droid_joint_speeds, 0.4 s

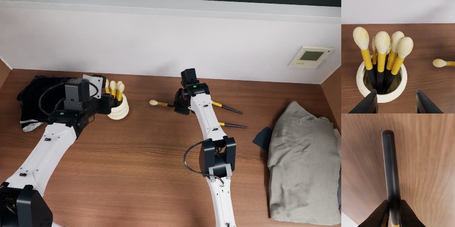R joints 14 154 144 -60 -15 113, 564 -66 50, 27 33 -91, -96 15 -23, 11. L joints -4 99 78 -20 8 -3, 492 197 209, 74 -18 -64, -13 -98 13, 37. Camera 65 -45 903, 47 0 -88, 5 -100 2

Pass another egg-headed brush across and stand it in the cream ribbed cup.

[-0.05, -0.15, -0.04, -0.24, -0.50, -0.14, 1.00, -0.16, -0.39, -0.65, 0.58, 0.09, -0.59, 0.36]
